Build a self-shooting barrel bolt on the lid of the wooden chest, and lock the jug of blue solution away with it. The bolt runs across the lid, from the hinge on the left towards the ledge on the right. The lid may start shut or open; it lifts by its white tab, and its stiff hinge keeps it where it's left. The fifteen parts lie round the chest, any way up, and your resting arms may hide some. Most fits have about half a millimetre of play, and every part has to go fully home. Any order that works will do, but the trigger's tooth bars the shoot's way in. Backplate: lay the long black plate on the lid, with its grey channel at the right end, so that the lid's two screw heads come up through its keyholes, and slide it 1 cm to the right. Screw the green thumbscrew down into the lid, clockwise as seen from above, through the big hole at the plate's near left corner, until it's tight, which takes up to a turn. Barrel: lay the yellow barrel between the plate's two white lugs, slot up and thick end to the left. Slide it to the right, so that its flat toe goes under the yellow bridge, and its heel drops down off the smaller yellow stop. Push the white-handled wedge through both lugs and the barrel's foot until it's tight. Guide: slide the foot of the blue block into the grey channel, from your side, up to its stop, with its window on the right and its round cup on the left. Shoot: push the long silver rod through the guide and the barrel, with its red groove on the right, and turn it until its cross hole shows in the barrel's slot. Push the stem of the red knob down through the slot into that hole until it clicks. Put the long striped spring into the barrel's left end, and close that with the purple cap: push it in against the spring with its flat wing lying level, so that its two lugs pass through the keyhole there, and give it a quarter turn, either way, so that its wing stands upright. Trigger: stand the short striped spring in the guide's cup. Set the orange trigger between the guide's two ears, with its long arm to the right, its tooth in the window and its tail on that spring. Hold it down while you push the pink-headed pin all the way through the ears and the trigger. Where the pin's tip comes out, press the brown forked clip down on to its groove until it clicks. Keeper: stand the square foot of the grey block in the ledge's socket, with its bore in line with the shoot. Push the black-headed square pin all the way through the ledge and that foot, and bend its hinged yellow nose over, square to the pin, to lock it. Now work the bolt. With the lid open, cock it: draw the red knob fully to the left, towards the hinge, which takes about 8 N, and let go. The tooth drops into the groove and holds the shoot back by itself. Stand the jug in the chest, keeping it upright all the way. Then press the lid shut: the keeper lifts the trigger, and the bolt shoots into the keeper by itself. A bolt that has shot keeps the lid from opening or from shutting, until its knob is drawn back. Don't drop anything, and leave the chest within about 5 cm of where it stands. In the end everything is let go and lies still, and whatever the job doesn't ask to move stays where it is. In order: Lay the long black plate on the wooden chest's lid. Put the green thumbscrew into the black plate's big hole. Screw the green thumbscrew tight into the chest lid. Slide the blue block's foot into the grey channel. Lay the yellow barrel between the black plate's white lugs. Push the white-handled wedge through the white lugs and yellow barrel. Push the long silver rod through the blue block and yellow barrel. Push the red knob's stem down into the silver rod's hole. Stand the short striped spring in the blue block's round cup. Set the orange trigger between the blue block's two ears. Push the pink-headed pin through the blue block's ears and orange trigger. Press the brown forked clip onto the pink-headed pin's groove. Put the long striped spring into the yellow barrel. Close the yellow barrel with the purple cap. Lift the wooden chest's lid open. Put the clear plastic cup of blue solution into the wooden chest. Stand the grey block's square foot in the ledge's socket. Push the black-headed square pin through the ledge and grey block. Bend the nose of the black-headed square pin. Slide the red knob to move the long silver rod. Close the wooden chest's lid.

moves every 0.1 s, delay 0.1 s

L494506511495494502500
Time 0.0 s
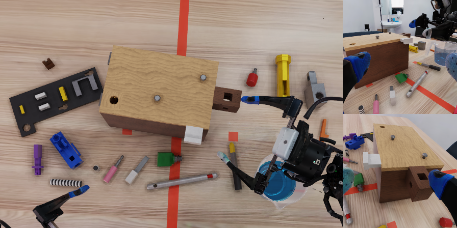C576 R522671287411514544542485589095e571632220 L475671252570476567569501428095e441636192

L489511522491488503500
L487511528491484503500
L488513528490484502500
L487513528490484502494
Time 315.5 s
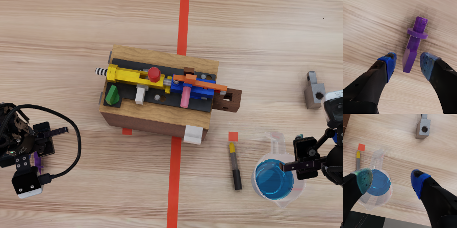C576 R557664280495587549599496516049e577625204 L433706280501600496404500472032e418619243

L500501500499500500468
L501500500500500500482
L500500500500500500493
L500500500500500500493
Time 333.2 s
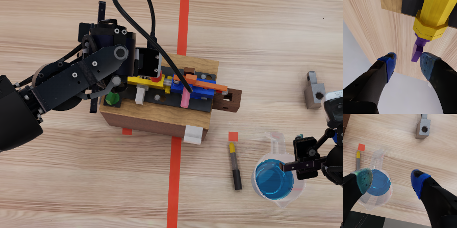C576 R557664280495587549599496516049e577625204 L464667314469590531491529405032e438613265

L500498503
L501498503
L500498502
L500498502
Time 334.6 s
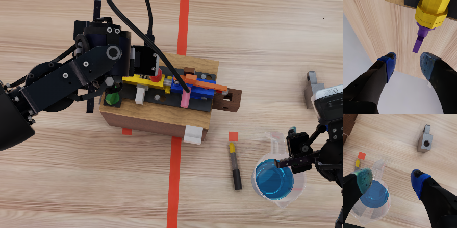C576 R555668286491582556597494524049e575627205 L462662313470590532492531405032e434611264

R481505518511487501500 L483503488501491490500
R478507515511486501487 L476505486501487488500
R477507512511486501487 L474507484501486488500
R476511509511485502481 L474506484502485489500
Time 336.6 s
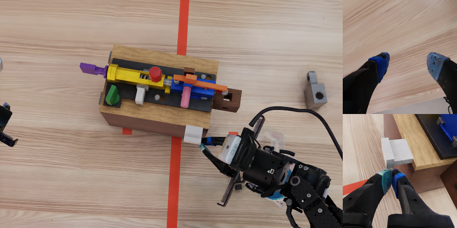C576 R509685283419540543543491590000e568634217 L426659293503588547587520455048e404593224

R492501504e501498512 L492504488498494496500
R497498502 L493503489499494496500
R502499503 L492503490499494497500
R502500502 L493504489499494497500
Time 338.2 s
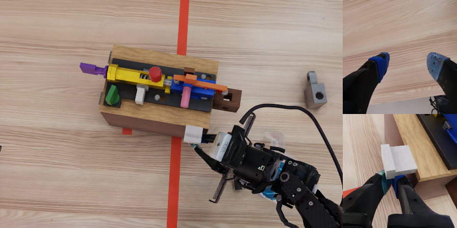C576 R506685284418539543543491590000e569633221 L421660288505587549594513469048e404587219

R501484500
R502468499499500500500
R499457500
R493448502502499505500
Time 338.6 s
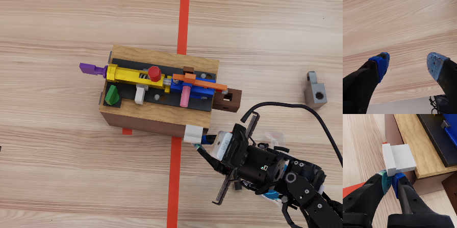C576 R508680283421545541543492590000e572631219 L421660288505587549594513469048e404587219

R488447504503499505500
R485446505503499505500
R480447506504500506500e507491508
R475446506505499507500e504494512
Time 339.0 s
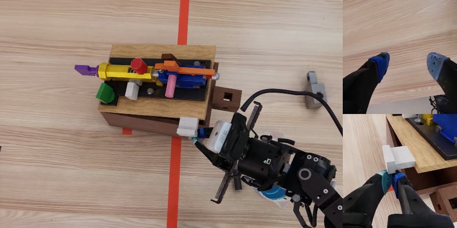C576 R505666283422547541543492590000e576627219 L421660288505587549594513469048e404587219

R470448507504498507500
R466447507504499508500
R461448508505499508500
R458450508505498508500
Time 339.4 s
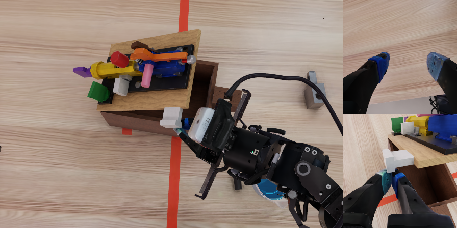C576 R498656284423548541543492590000e575627223 L421660288505587549594513469048e404587219

R456455508505498508500
R455459507505498508500
R466467503504498508500
R467472501503497507500
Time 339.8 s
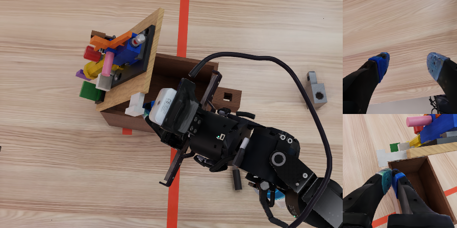C576 R485645289422545543544491590000e567631232 L421660288505587549594513469048e404587219

R468477501503498505500
R467477501503498506500
R474483495501496506500
R477485495501496505500
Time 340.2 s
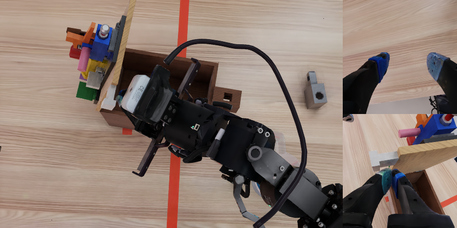C576 R478640291422543545545490589000e561633237 L421660288505587549594513469048e404587219

R478487496501497504500
R478488496501497504500
R481489496501497504500
R483489496501497504500
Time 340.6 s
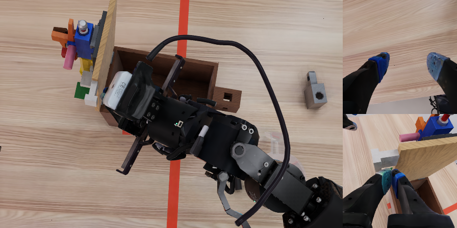C576 R474639292422543545545490589000e557634240 L421660288505587549594513469048e404587219

R483489496501497503500
R484490496501497503500
R484489496501497504500
R486490496501497504500
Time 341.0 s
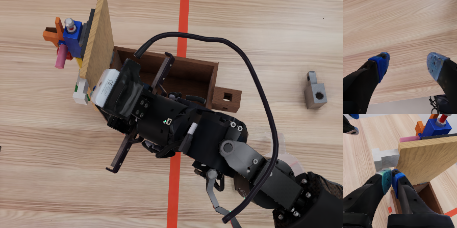C576 R471639292421543544545490589000e555634241 L421660288505587549594513469048e404587219

R489491496501497503500
R491492496501498503500
R492492496501498503500
R493493496501498503500
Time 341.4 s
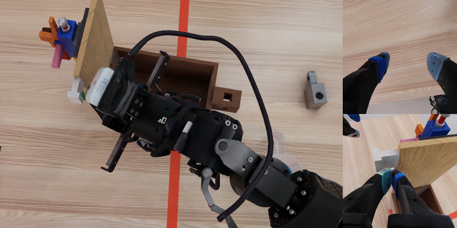C576 R469638292421542544544490589000e554634242 L421660288505587549594513469048e404587219

R493493496501498503500
R493493496501498503500
R494494496
R497496497
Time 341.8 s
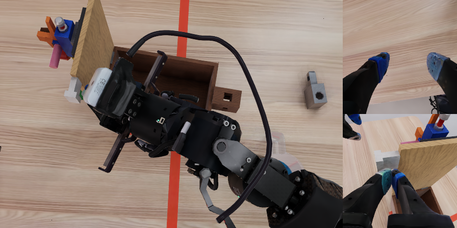C576 R468637292420541544544490589000e553634242 L421660288505587549594513469048e404587219

R498498497
R498498497
R498499497
R498499497
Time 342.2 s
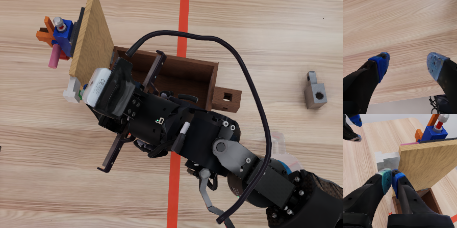C576 R468636292420540544544490589000e554634241 L421660288505587549594513469048e404587219

R498499497
R499500497
R499500497
R510498494
R521497491
R532508494496505498500
R543524505494514494500
R546531508492517493500
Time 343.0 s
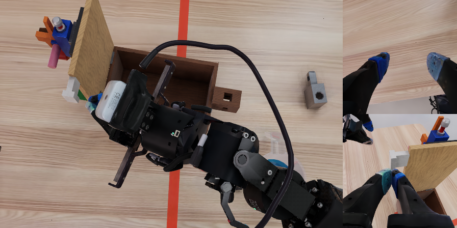C576 R474634287418538543545494589000e559634237 L421660288505587549594513469048e404587219

R545532506492517492500
R537528506494515493500
R536527505494515493500
R540529505492516493500
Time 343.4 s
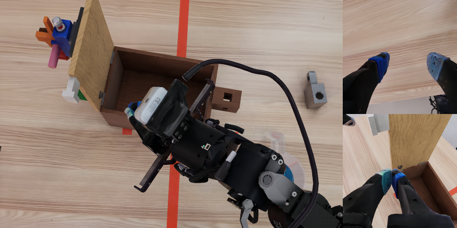C576 R486642286428545553559501581000e565634229 L421660288505587549594513469048e404587219

R536526504493513493500
R537526503494514493514
R541527503493517493508
R536525502494514493500
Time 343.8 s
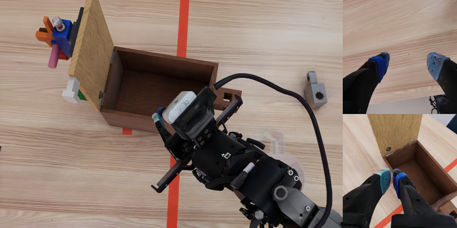C576 R496649286439552559572506569008e569632223 L421660288505587549594513469048e404587219

R536525502494513493507
R540527502493515493509
R537525501493513493505
R537525499493513493510
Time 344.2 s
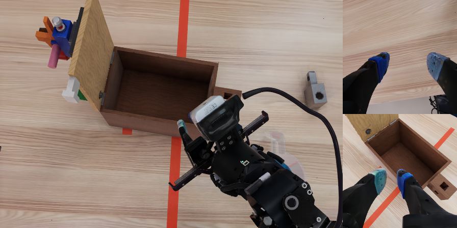C576 R506656285449558563581508558015e572631217 L421660288505587549594513469048e404587219

R542526500493516493510
R537524499494513493505
R538524498493513492510
R542526498492516492510
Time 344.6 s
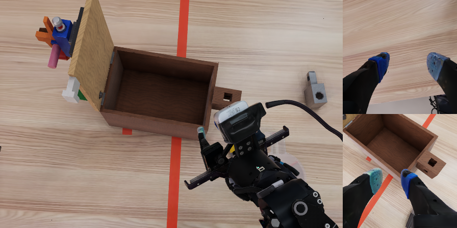C576 R516662285461564566589509544028e574629213 L421660288505587549594513469048e404587219

R538523498494513493505
R538523496493513493509
R543525496492515492509
R538522497494513493505
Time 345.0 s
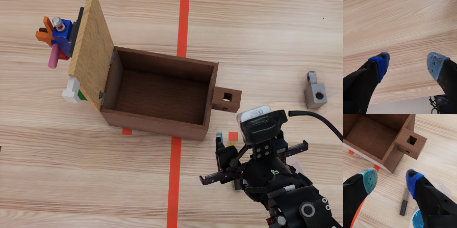C576 R526669283474571565596509527041e575628209 L421660288505587549594513469048e404587219

R538521496494513493500e499499488
R539521496493513493500e497501488
R536521495493513494500
R525514496495508495500
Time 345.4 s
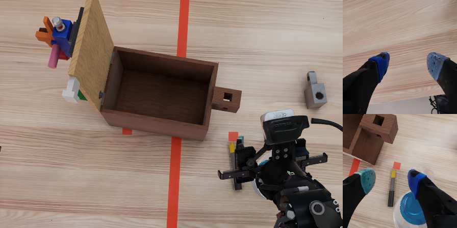C576 R536675282486576563599508513041e575628206 L421660288505587549594513469048e404587219

R523512496496507495500
R525512496496508495500
R525513495496508495500e495503491
R522510496497507495500e493504491
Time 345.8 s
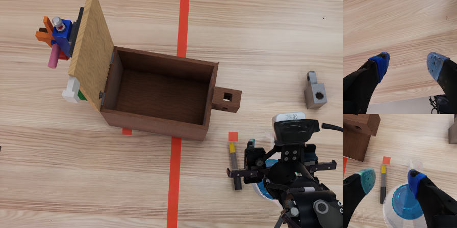C576 R541678281492578562600506505041e574628204 L421660288505587549594513469048e404587219

R519510495496506496500
R518510496496505496500
R519509497497505495500
R518508496497505495500
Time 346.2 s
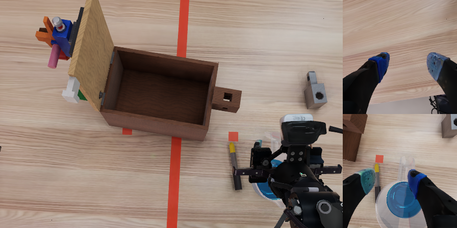C576 R543680280495579561600506501041e572630203 L421660288505587549594513469048e404587219

R518508496497505496500e494504494
R516507497497504496500e494504494
R513506496497503497500
R511505496497502496500
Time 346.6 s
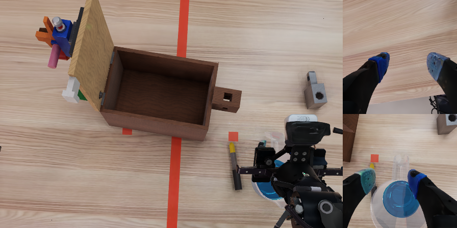C576 R545681280497580560600505498041e570631201 L421660288505587549594513469048e404587219

R513505497498502496500
R512504498498502496500
R512504497498502496500
R509502498499501497500
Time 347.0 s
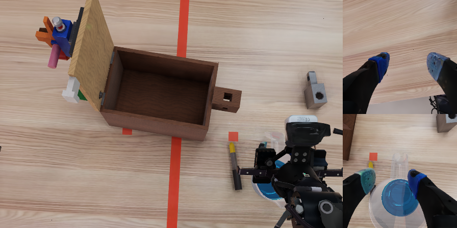C576 R546681279498581559600504497041e570631201 L421660288505587549594513469048e404587219

R507502499
R505501499
R503500500
hold
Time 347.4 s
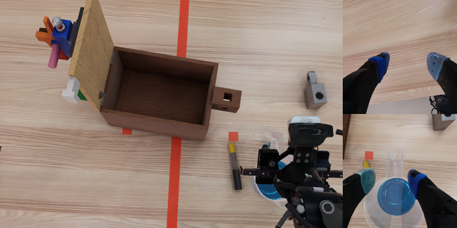C576 R548682279500581558600503497041e570630201 L421660288505587549594513469048e404587219

hold
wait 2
R499506503
R499512507
R498512509
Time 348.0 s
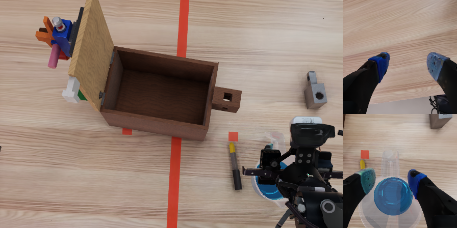C576 R549685279502582557600501496041e570631202 L421660288505587549594513469048e404587219

R496509510
R496507509501500500500
R496504506e491507501
R495503505e491507500
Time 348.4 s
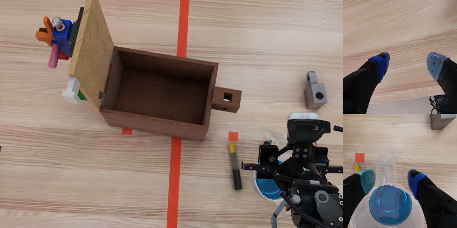C576 R549688282502582557600499496041e568633204 L421660288505587549594513469048e404587219

R496505505
R497506505
R496505507
R496503507
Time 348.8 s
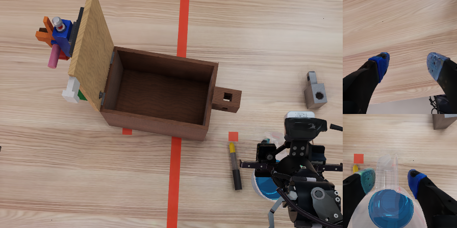C576 R550690283503582557600500495041e566634204 L421660288505587549594513469048e404587219

R496501505501500501460
R495499503501500501460
R496499502501499501473
R496500502501499502479
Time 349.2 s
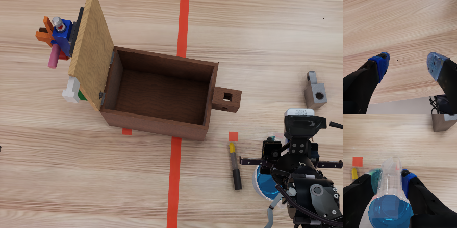C576 R549690284503582557600500495022e565635205 L421660288505587549594513469048e404587219

R496500502501500501479
R497499501501500501479
R497499501
hold
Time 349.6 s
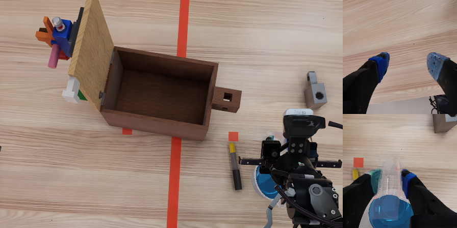C576 R549690284502582558600500496022e565635205 L421660288505587549594513469048e404587219

hold
hold
R500492499
R501485499
R502488500
